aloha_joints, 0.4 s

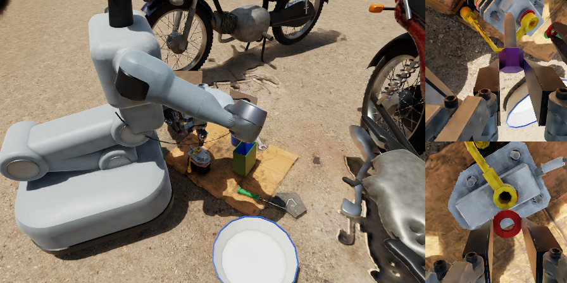R joints 1 66 -80 109 -31 -5 -70, 237 1 190, -4 5 -100, 1 100 5, 24. L joints 77 -19 30 -135 -151 -28 -13, 148 72 241, 29 -53 -80, 86 -21 46, 19. Camera -20 -871 1109, 24 66 -71, 94 -35 0
[1.349, -0.336, 0.520, -2.357, -2.627, -0.481, -0.221, 0.19, 0.025, 1.155, -1.390, 1.909, -0.544, -0.079, -1.215, 0.24]

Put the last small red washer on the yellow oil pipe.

[1.349, -0.336, 0.520, -2.357, -2.627, -0.481, -0.221, 0.00, 0.039, 1.176, -1.434, 1.903, -0.531, -0.097, -1.188, 0.00]
